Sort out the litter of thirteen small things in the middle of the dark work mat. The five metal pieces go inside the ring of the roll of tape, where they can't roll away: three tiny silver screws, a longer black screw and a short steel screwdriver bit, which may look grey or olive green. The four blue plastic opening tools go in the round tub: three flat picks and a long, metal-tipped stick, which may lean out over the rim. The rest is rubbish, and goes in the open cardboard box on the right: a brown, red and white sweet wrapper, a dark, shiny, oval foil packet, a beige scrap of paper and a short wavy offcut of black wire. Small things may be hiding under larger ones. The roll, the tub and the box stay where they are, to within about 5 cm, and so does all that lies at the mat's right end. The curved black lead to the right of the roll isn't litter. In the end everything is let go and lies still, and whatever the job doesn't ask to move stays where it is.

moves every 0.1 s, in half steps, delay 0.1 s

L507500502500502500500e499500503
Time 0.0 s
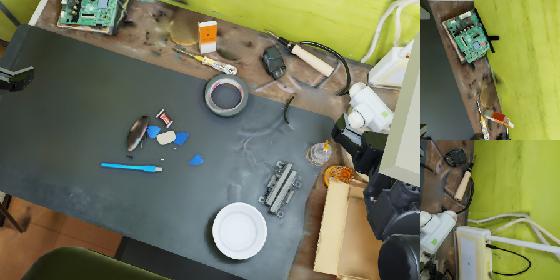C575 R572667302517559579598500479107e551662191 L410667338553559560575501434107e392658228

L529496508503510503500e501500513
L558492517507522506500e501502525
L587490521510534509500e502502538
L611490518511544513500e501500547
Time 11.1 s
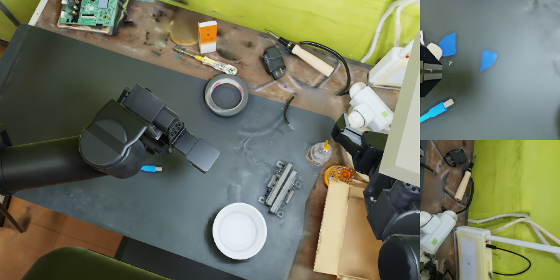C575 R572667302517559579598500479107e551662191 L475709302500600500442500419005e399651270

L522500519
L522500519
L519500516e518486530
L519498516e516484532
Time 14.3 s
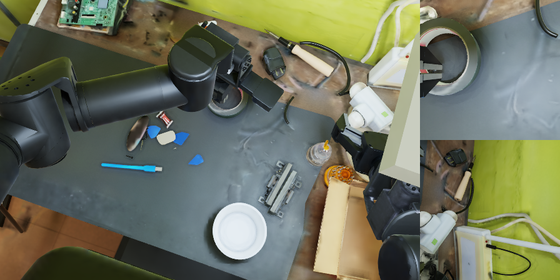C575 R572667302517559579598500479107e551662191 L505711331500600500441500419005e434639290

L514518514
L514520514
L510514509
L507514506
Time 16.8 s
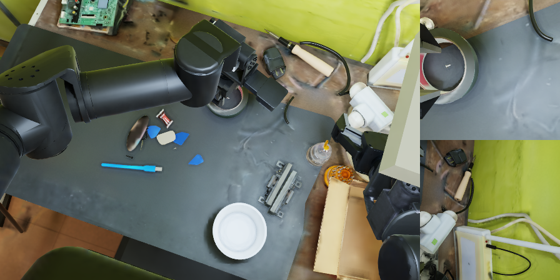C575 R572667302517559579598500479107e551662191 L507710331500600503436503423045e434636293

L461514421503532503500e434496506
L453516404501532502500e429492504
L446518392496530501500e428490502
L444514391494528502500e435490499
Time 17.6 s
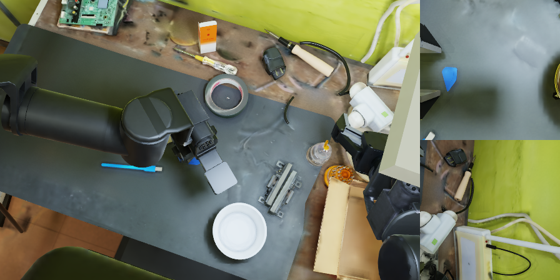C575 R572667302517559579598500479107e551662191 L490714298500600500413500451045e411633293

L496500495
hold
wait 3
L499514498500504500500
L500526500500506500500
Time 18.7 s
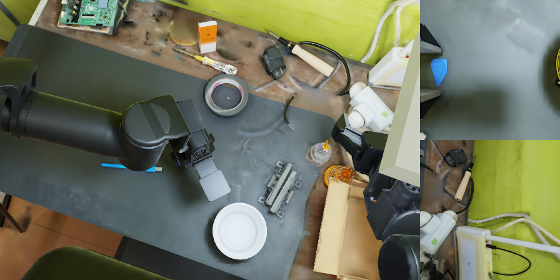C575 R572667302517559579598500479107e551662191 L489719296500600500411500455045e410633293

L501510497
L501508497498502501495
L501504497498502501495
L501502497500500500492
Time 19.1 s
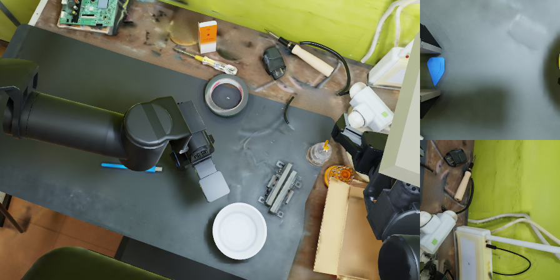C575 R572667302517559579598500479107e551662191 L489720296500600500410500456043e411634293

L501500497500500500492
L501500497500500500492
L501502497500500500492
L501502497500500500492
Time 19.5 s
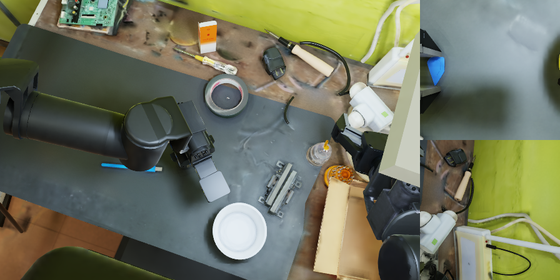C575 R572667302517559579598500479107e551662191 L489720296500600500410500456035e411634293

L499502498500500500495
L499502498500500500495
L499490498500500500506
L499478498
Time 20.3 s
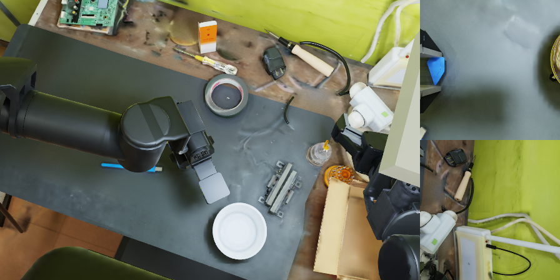C575 R572667302517559579598500479107e551662191 L489717295500600499410499456035e410633293

L503464507
L503466507
L503478507
L500490506
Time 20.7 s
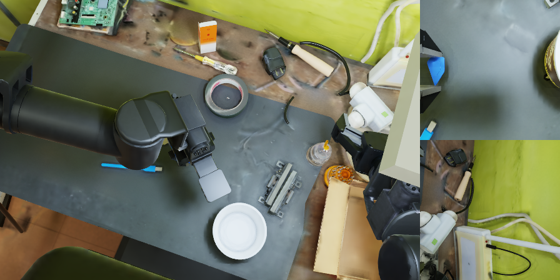C575 R572667302517559579598500479107e551662191 L489711295500600500410500456035e409631294

L500496504
L500496506
L500496506
L500496504
L501496504
hold
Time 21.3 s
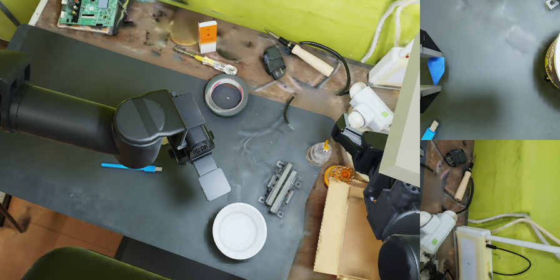C575 R572667302517559579598500479107e551662191 L489710296500600500410500456035e409631294

hold
hold
hold
L518494487499504498500e512498504
L561478453495516493500e545490517
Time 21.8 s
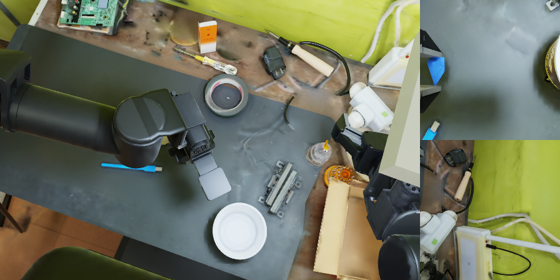C575 R572667302517559579598500479107e551662191 L490710296500600500410500456035e411630295

L606458406493530488500e586476529
L621444373495542487500e620458534
L600444357500550494500e637440529
L560456364505550502500e640428520
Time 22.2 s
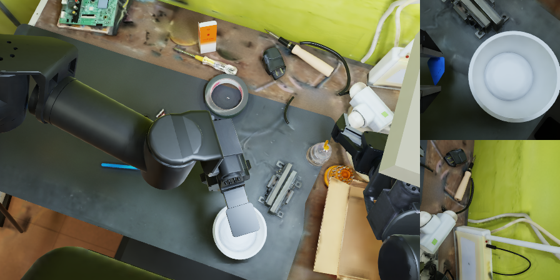C575 R572667302517559579598500479107e551662191 L512700271507600494402506481035e431623300

L522474389509546507500e624424506
L495490425512536510500e597432497
L486498463512522508500e560454494
L491502488506510504500e525480497
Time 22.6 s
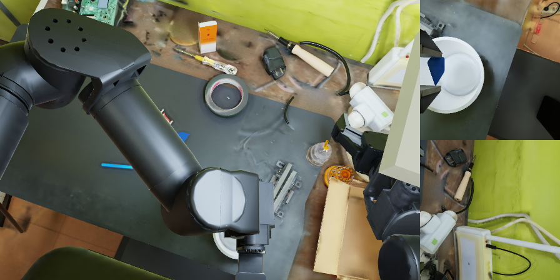C575 R572667302517559579598500479107e551662191 L514696255501600498400501504035e450612301

L496502500
hold
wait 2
L497514499
L500526500
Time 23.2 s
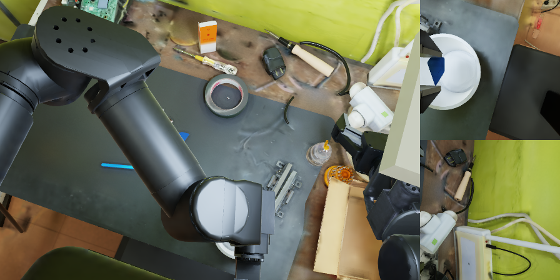C575 R572667302517559579598500479107e551662191 L513697254500600500400500507035e452610301

L499532498
L499524498e487534494
L497524497e485540493
L497528497
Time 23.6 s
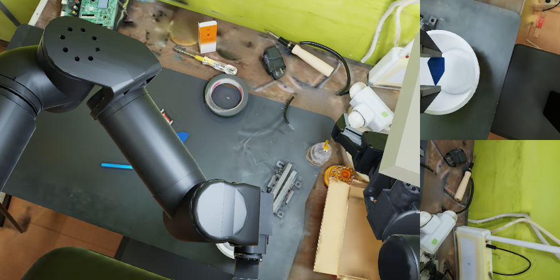C575 R572667302517559579598500479107e551662191 L513702254500600501400500507035e452614300

L499530498
L499522498
L499522496e488532492
L499526498e483538489
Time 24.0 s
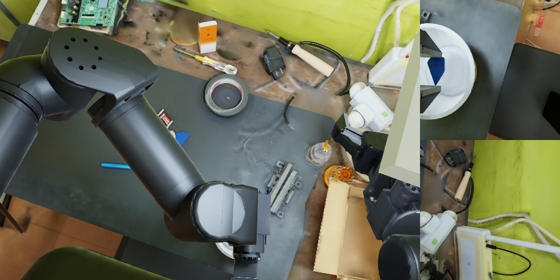C575 R572667302517559579598500479107e551662191 L513706254500600501400500507035e451618298

L497532497
L499516498498500501514
L499504498500500500507
L499488498e487512499
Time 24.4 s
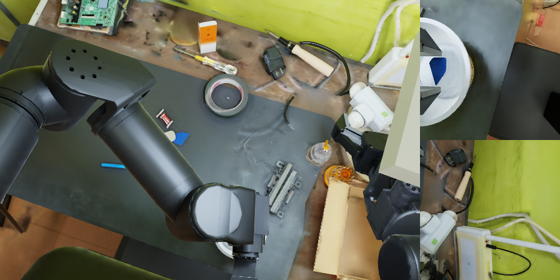C575 R572667302517559579598500479107e551662191 L513710254500600500400500507043e449623297

L499476498e483512500
L500472496
L501470497
L501480502
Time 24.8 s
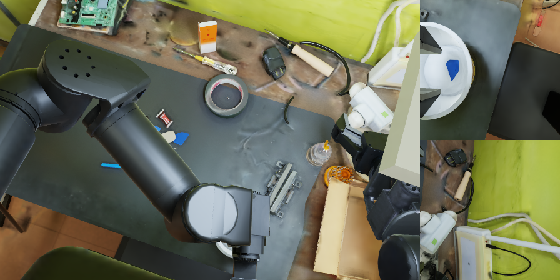C575 R572667302517559579598500479107e551662191 L513705254500600500400500507042e447624297

L501480502
L500474500e487506501
L503468501e485506501
L501472497
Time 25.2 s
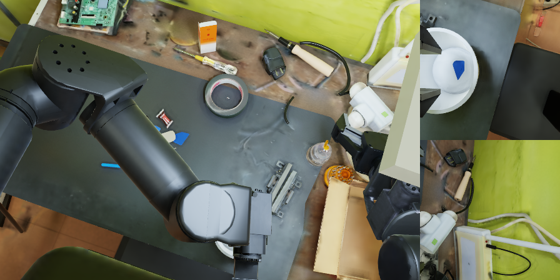C575 R572667302517559579598500479107e551662191 L513701254499600501400499507042e446623298

L502480499
L501490502
hold
hold
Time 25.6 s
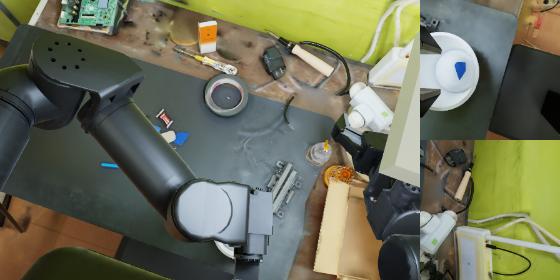C575 R572667302517559579598500479107e551662191 L513698254500600500400500507042e445623298

hold
L501488502500500500474
L501476502500500500474
L503476501499500498482
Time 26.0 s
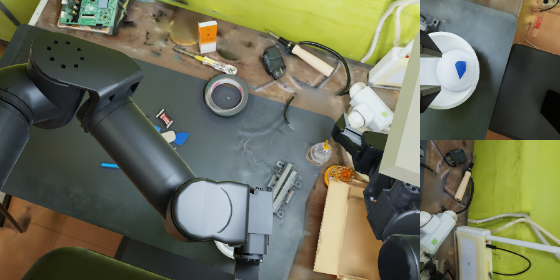C575 R572667302517559579598500479107e551662191 L513697254500600500400500507028e445622298

L502488499499500498495
hold
hold
hold
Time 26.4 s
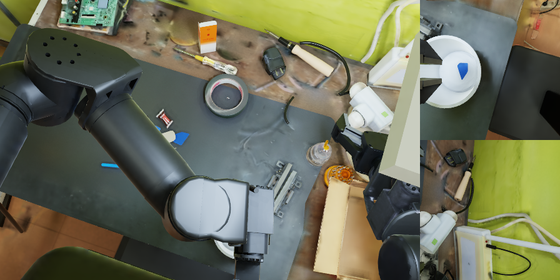C575 R572667302517559579598500479107e551662191 L513694254500600500400500507017e445621299

L500500504e498502501
L501504515e485504501
L503508531499500496500e471510502
L503514546497502493500e453514505
L496520562497502493500e439516504
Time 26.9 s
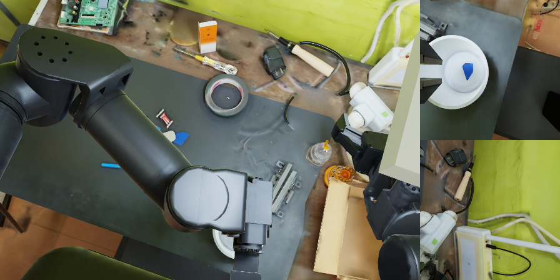C575 R572667302517559579598500479107e551662191 L514695258502600499400502509017e441622299

L485524574498502494500e432518500
L472530585500502494500e424518497
L457534591500502496500e418516493
L437538592500504500500e417514489
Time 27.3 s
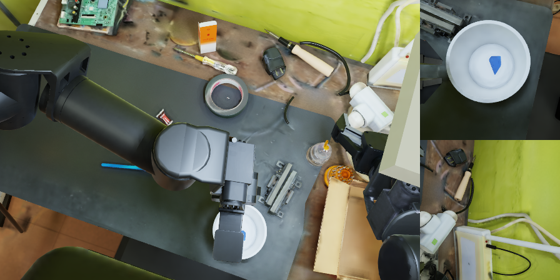C575 R572667302517559579598500479107e551662191 L510700274507600498401507512017e427625299

L423540591501504502500e418510486
L412540585502502506500e421506483
L406538574503504507500e427502483
L406534563500504506500e435498482
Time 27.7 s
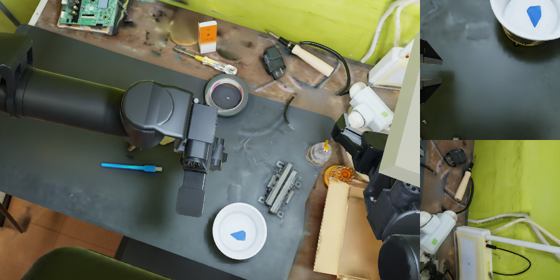C575 R572667302517559579598500479107e551662191 L494707291505600500401505517017e411627297

L414528550500502506500e445498485
L432520536500502506500e461498487
L460512517e477498491
L484506508e490500497
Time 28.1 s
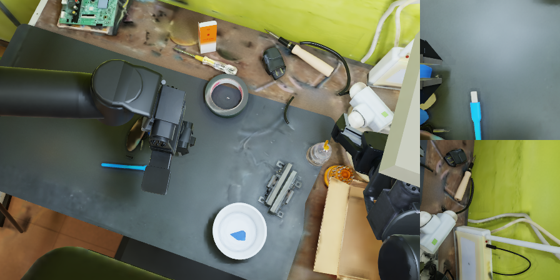C575 R572667302517559579598500479107e551662191 L479712300501600500402501519017e401626294

L496502500
hold
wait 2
L499512498500494500500
L500520500500488500500
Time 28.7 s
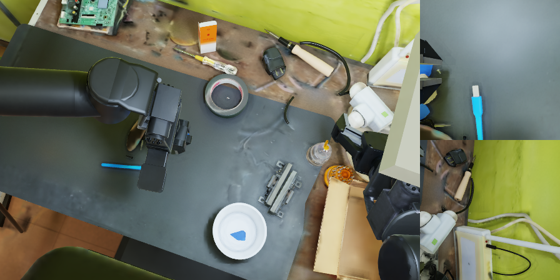C575 R572667302517559579598500479107e551662191 L478713301500600500402501518017e400626294

L499526498500492500500
L501528497
L500530496
L500524496
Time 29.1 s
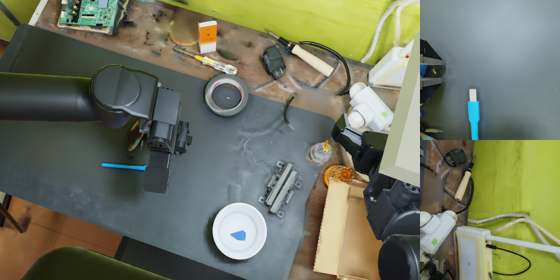C575 R572667302517559579598500479107e551662191 L478717301501600500401501514017e400628293

L499516496
L499508498499500503483
L499506498499500503483
L499504498500502500491
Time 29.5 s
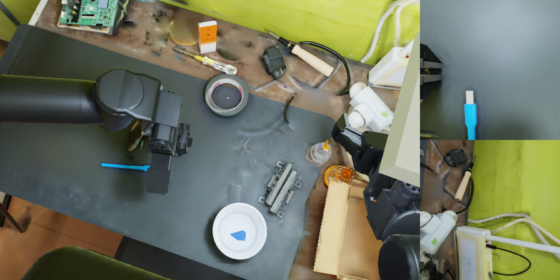C575 R572667302517559579598500479107e551662191 L478720301500600500401500514007e401629293

L499504498500500500495
L499492498500500500495
L499480496500500500495
L499482498
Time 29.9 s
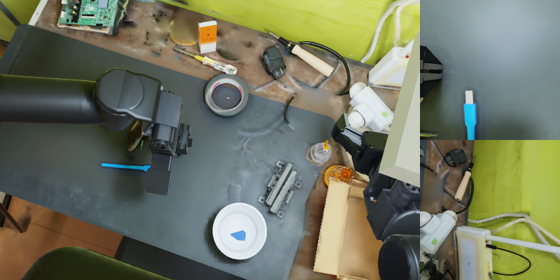C575 R572667302517559579598500479107e551662191 L478719301500600500401500514005e401629293

L501480504
L501474502
L501468504
L501468504
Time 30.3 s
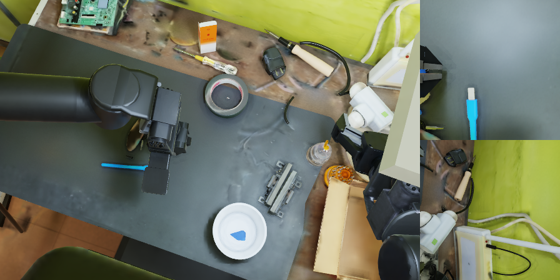C575 R572667302517559579598500479107e551662191 L477714300500600500401500514005e400627293

L501468502
L503480501
L503492501
hold
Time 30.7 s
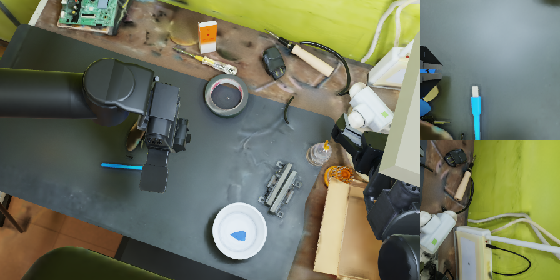C575 R572667302517559579598500479107e551662191 L477710301500600500401500514005e399626294

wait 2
L505500507e505500502
L516502524503496501495e517504504
L530504546504492500496e533510509
L544502565506490500496e547512510
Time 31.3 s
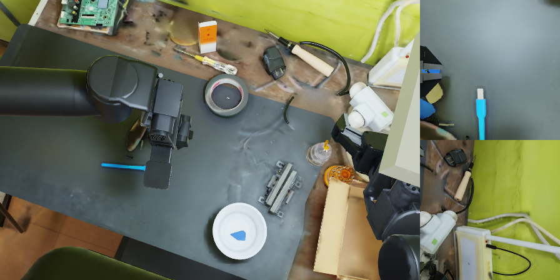C575 R572667302517559579598500479107e551662191 L479710304500600501401500512005e401626294

L553502578506488500496e560514511
L562500584506484498496e570514510
L564498585506482498496e576514508
L564498578504480499496e581512504
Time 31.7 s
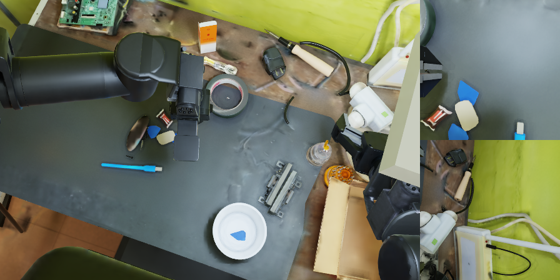C575 R572667302517559579598500479107e551662191 L490711319500600505400500502005e413629296

L562498566499480498496e582510501
L557498553497480499496e580508497
L550498541496480500496e575504495
L545500528493484498496e568502493
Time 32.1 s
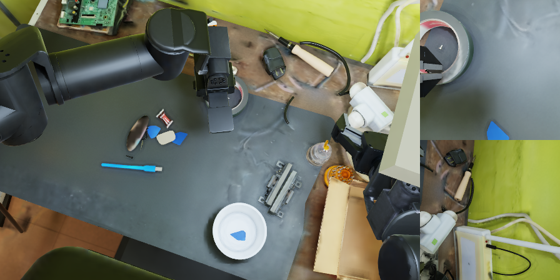C575 R572667302517559579598500479107e551662191 L502710331500600504401500488005e429631296

L536502516493488498496e557500491
L525504510494490500496e542500493
L514502503496494501496e526500495
L505500502e510500498
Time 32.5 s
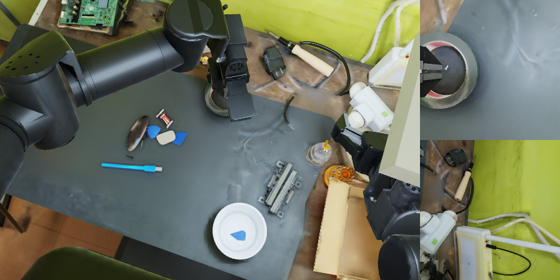C575 R572667302517559579598500479107e551662191 L508711334500600500402500480005e439631295

hold
hold
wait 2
L502512499
L502522499
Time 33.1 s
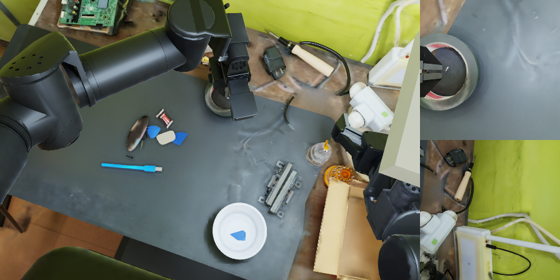C575 R572667302517559579598500479107e551662191 L509711335500600500402500479004e440631295

L499524498
L497524499
L497524497
L497522497
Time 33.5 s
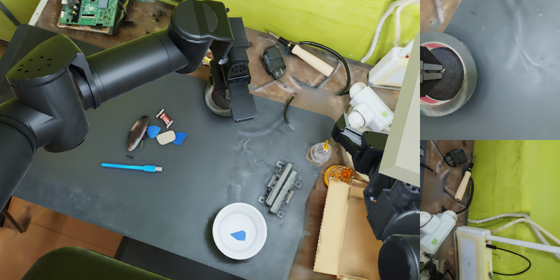C575 R572667302517559579598500479107e551662191 L509715335500600500402500479004e443632294

L499518496
L499510496500500500514
L499502496500500500511
L497490497500500500510
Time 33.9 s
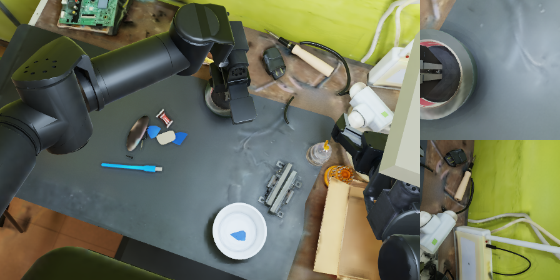C575 R572667302517559579598500479107e551662191 L509717335500600500402500479009e444632293

L497478499
L499472498
L500472500
L500472500e483486513
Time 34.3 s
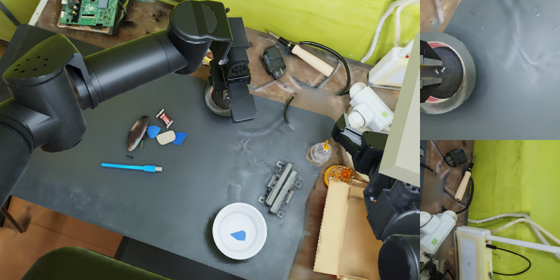C575 R572667302517559579598500479107e551662191 L509713334500600500402500480015e441632294

L501482502e489486511
L497494503
L497502499
hold
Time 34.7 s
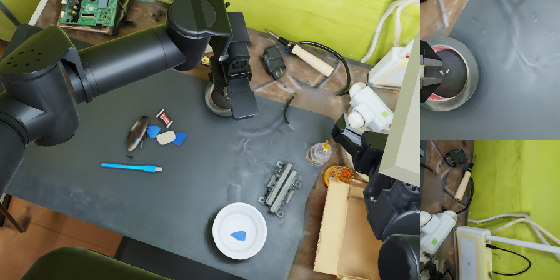C575 R572667302517559579598500479107e551662191 L509710335500600500402500479015e439630296

hold
L497502499
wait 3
L487502505e493500503
L455504521e469498508
L409506543e438494513
L366504557e409488513
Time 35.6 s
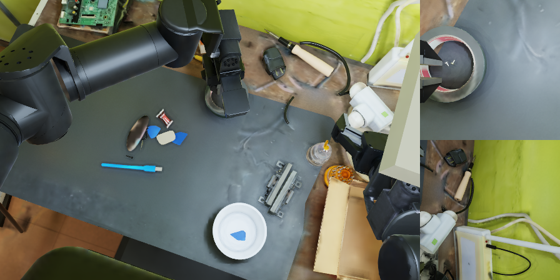C575 R572667302517559579598500479107e551662191 L503710337500600500402500480015e434629297

L331496562e385480512
L307486556e368472503
L294476544e360464493
L293466529e363456482
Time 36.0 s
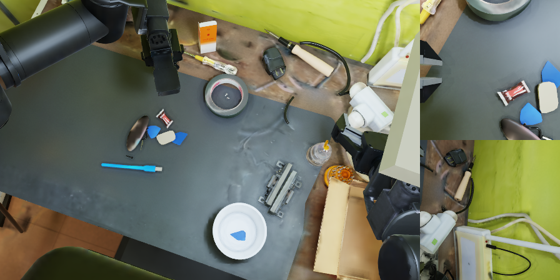C575 R572667302517559579598500479107e551662191 L468709348500600500402500480015e412625298

L302460513e371452470
L322454499e388452463
L353454490e407454463
L390464486e432464468
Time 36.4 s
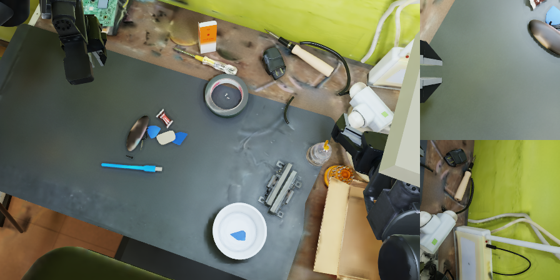C575 R572667302517559579598500479107e551662191 L430702350500600500402500479015e388616293

L436476490e462478478
L477488496e486492490
hold
hold
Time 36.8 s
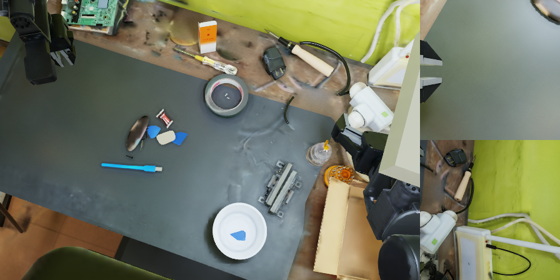C575 R572667302517559579598500479107e551662191 L418698348500600500402500479015e380612289

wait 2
R491502505e499500503
R469510520500494504500e498500511
R435520542499486509500e497502525
R401526561500480511500e493502537
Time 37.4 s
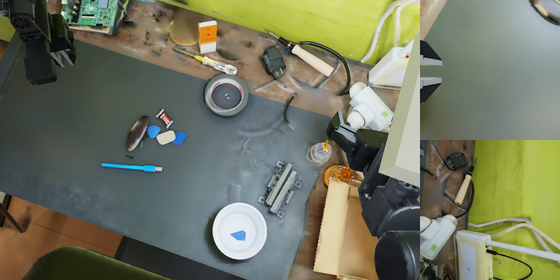C575 R568668305514559579598502481107e550662192 L418697348500600500402500479015e380612289

R371534570498476511500e490500547
R343540572496472512500e488498554
R322544567495468510500e488496558
R309550555492466507500e485494563
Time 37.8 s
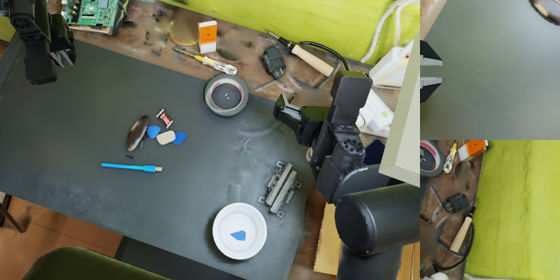C575 R541675319495561579599510498107e548662201 L418697348500600500402500479015e380612289

R303556538491466504500e484490564
R307560522489466500500e485488563
R321570502487468494500e485486561
R344574489489472489500e485484557
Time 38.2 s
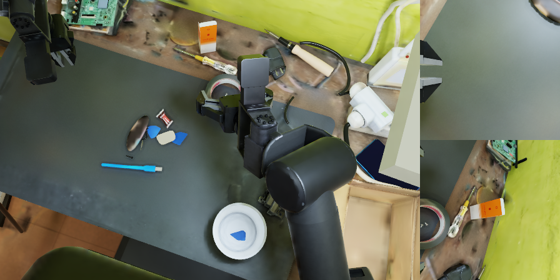C575 R503687325477566571597513520107e545660213 L418697348500600500402500479015e380612289

R368576479491474486500e487484550
R398576473490478485500e487484545
R425568473491482482500e490484540
R448560475494486483500e493486533
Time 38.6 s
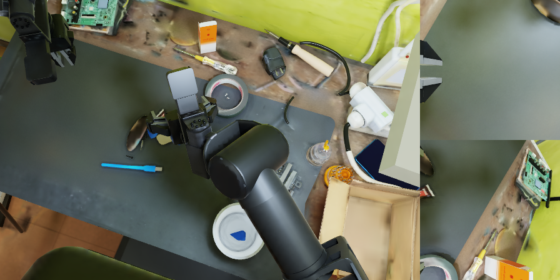C575 R478702321472573562594506535107e543657223 L418697348500600500402500479015e380612289

R468544482497490486500e496490523
R485528489499494492500e498494511
R494510496e500498504
hold
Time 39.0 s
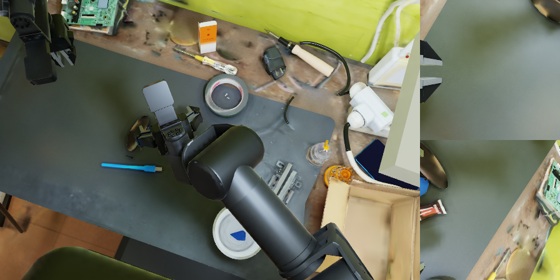C575 R472710317474577559592500540107e542655227 L418697348500600500402500479015e380612289

hold
hold
hold
R498508505500498500460
R493514511500496500460
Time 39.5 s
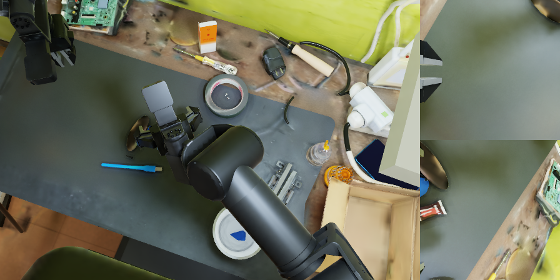C575 R472710318474577559591500541104e542655227 L418697348500600500402500479015e380612289

R492514512499494498460
R490514512500494500460
R492512512500496500473e507484525
R493514509500496500484e507482525
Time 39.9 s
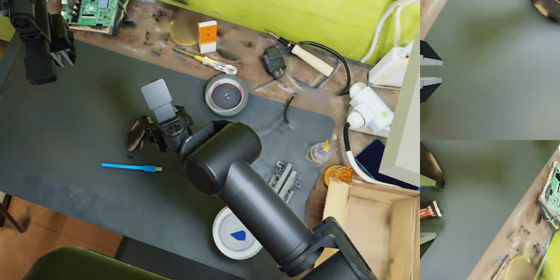C575 R470713320471577557590501544050e541654230 L418697348500600500402500479015e380612289

R496518519501496497495
R494524517
R492516512
R494510507
